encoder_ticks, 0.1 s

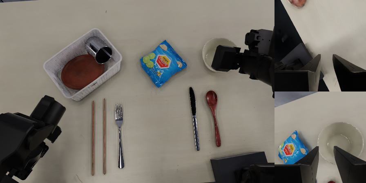R joints -10 79 41 -12 -15 10, 352 -315 152, 65 14 -74, -13 -94 -30, 23. L joints -29 79 56 -85 -19 -82, 156 276 145, -10 43 -90, 75 -57 -35, 19. Camera 122 -5 769, 26 -4 -96, -17 -99 0
1936,2949,2514,1910,1882,2161,23,1715,2949,2689,1078,1832,1115,19

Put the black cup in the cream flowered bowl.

1948,2947,2525,1898,1888,2165,23,1715,2949,2689,1078,1832,1115,19
